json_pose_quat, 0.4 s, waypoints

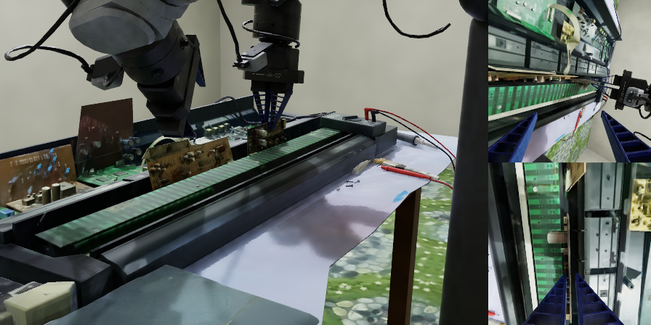R 393 -109 95, 0 17 -98, 100 -1 0, 13. L 372 145 166, 28 -77 -57, 19 -54 82, 84. Camera -155 822 314, 53 -81 -26, -84 -54 0
{"right": {"position": [0.393, -0.109, 0.095], "rotation": [0.062, -0.707, -0.702, -0.062], "gripper": 0.013}, "left": {"position": [0.372, 0.145, 0.166], "rotation": [0.455, 0.873, 0.153, 0.080], "gripper": 0.084}}

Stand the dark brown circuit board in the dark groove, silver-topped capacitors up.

{"right": {"position": [0.415, -0.107, 0.102], "rotation": [0.061, -0.708, -0.701, -0.065]}, "left": {"gripper": 0.086}}
